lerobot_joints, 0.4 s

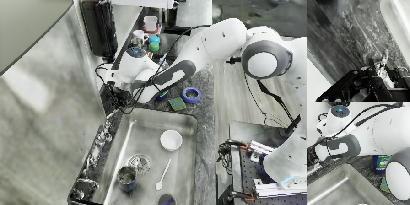R joints -23 43 15 -89 -10 151 -65, 783 -128 246, 36 1 -93, -80 52 -30, 25. Camera 474 472 992, 13 -65 -74, -98 -19 0
{"j1.pos": -23.0, "j2.pos": 43.1, "j3.pos": 15.3, "j4.pos": -89.1, "j5.pos": -9.8, "j6.pos": 151.4, "j7.pos": -65.4, "grip.pos": 29}

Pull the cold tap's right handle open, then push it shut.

{"j1.pos": -24.1, "j2.pos": 45.9, "j3.pos": 16.1, "j4.pos": -85.4, "j5.pos": -11.1, "j6.pos": 150.9, "j7.pos": -65.9, "grip.pos": 29}
